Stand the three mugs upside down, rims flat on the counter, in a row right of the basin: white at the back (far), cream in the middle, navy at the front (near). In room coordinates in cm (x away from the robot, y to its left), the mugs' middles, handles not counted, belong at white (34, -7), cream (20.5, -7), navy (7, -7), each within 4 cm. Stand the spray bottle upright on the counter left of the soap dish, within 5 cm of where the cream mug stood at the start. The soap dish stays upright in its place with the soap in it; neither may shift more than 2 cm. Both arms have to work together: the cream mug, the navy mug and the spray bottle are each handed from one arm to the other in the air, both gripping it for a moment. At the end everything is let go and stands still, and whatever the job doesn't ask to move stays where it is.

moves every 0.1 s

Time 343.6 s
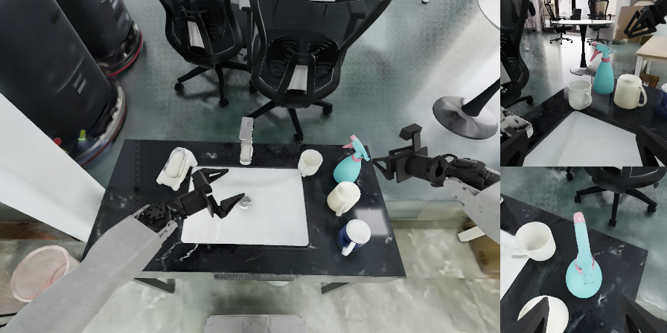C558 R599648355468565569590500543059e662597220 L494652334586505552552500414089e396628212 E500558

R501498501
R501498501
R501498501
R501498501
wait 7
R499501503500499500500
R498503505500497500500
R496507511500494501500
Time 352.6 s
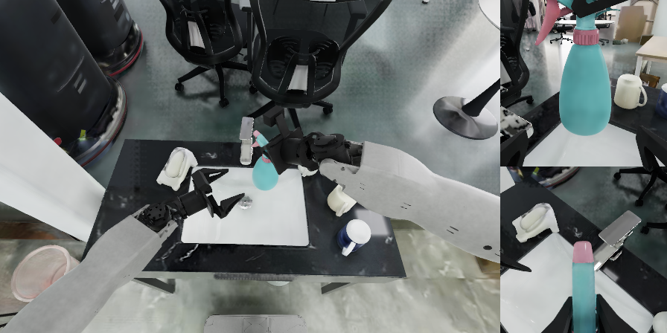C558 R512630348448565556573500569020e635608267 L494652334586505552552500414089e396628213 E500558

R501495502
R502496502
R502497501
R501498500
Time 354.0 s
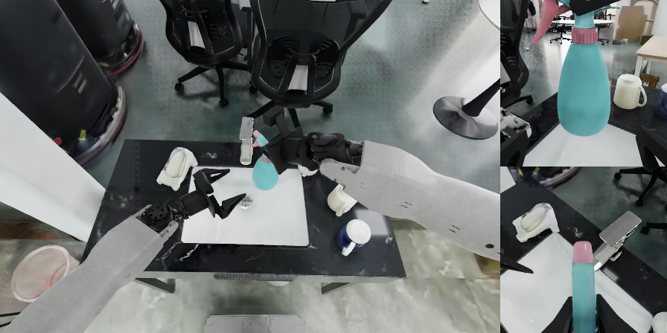C558 R512630348448565555573500569020e636606268 L496652334586505551552499414089e397629213 E500558

L522500511
L527499517
L529497519
L528498518
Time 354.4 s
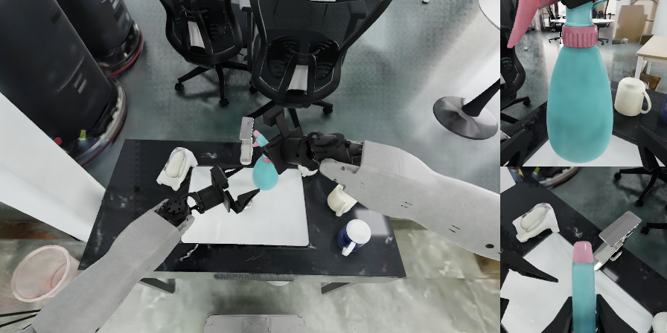C558 R512630348448565555573500569020e636606268 L506653339586505551551499414089e404634218 E500558

L525497516
L516497511
L512498509
L511499509
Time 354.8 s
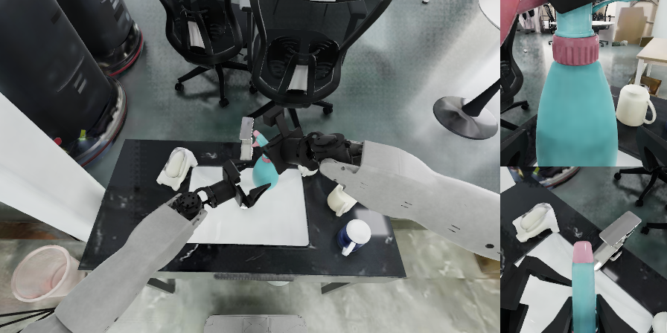C558 R512630348448565555573500569020e636606268 L513653343586504551551499414089e410637223 E500558

L511500509
L510497507
L506497504
L504499504
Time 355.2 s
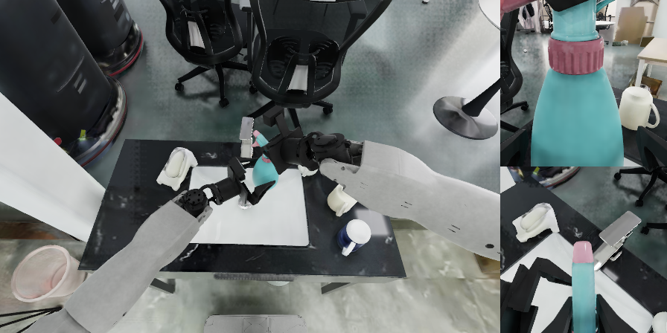C558 R512630348448565555573500569020e636606268 L516653345586504551551499414089e413638225 E500558

L505500505
L507499506
L508498506
L506498505
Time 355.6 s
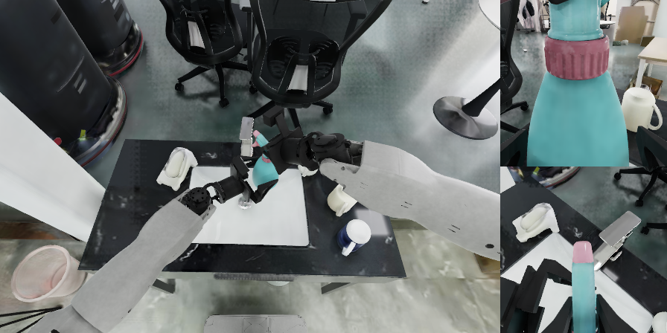C558 R512630348448565555573500569020e636606268 L518653347586504551551499414089e414639226 E500558

L503498503500500500460
L501498501500500500460
L501499500500501500460
L500498500500501500460
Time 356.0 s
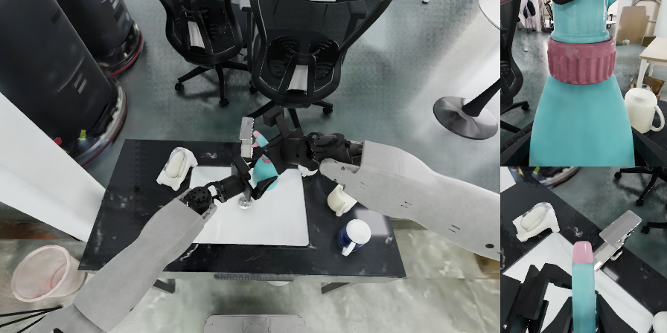C558 R512630348448565555573500569020e636606268 L518654347585505552552499415072e415639227 E500558

L501498500501501500460
L501498500501500500460
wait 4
R500499500500500500536
R500499500500500500536
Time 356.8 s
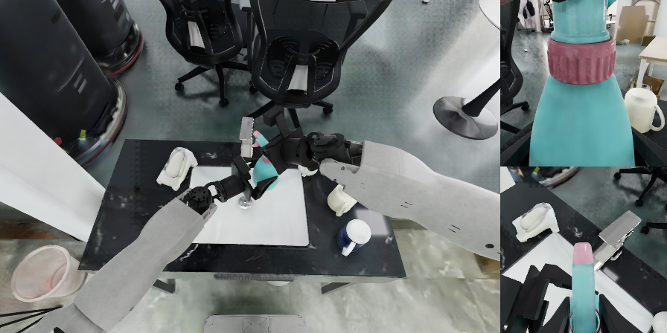C558 R512630348448565555573500569034e636606268 L518654347586505551552500414072e415639227 E500558

R500498500500500500530
R501499500499500500510 L498498501
L499498501
L499498501
L499498501
L499498501
hold
R500499499
R501498499
R504494495
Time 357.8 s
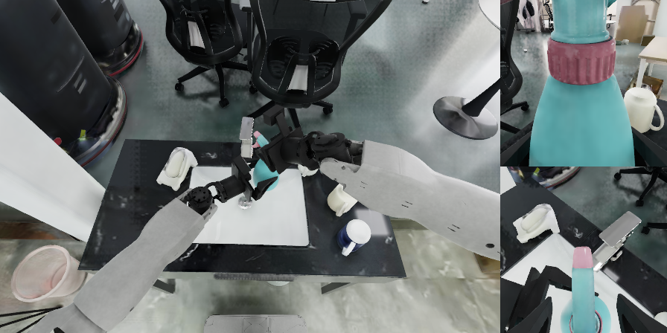C558 R512629348447565555573501569054e637606268 L518654347586505551551500414072e415639227 E500558

R507490492e514481502
R514484487e521475499
R520477487
R526475487501502502500 L498499500
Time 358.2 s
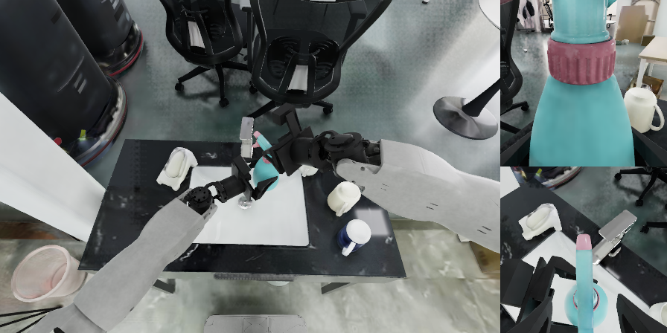C558 R517622343447564555573501569054e643599266 L518654347586505551552500414072e415639227 E500558

R526484481498502504500 L496499499500499500490
R529492485495504507536e530477476 L488500499500497501490
R530499487493505509536e529477473 L482502498500495501490
R532504494492507511523 L473505494499493500490
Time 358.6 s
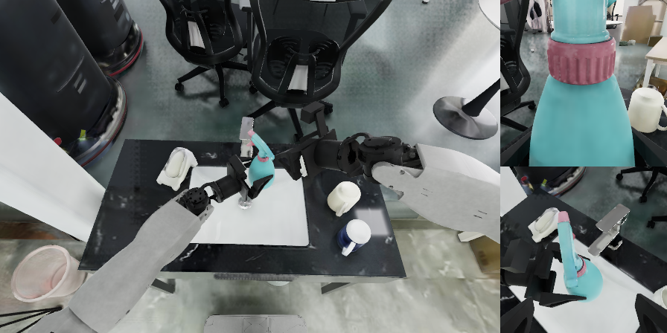C558 R526618338442561554575515564086e653592258 L514653348583504556556501417072e413638224 E500558

R533510495491507512505 L468506493499492500490
R532514495490507513500 L465506492499491500490
R533515496490508513500 L464506492499491501490
R534514498490509513500 L464505492499490500490
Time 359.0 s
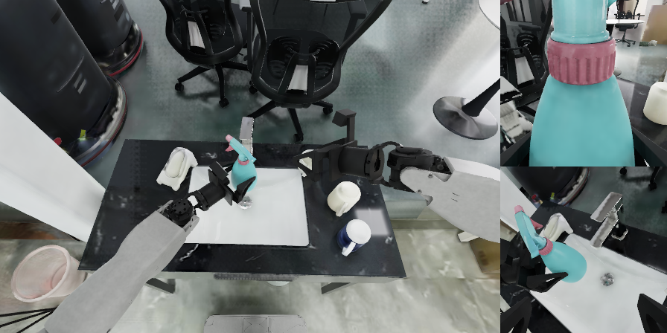C558 R537621336435556552575538553089e662586246 L500655346574504567567500426072e408636215 E500558

R533513497490508513500 L464505492499490500490
R533513497490508513500 L465506491499491500490
R534513498490508513500 L465506491499491501490
R534514497490508513500 L464505492500491501490e494493475
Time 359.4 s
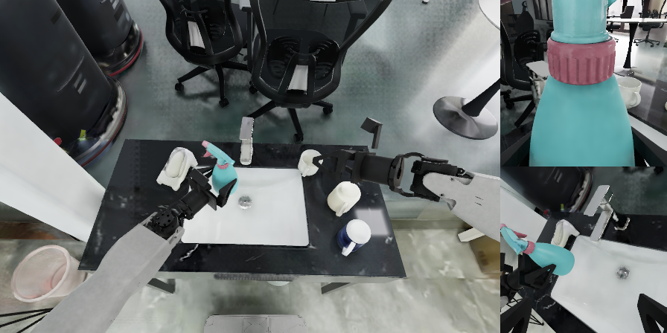C558 R548625335429549551570560539089e667579237 L485657345564505577577500436072e403633207 E500558

R533513497490508513500 L465505492500491500490e496494475
R533513497490508514500 L466506491499490499490
R532512498491508514500 L468507490499491500490
R533513498491508513500 L467506490499491500490
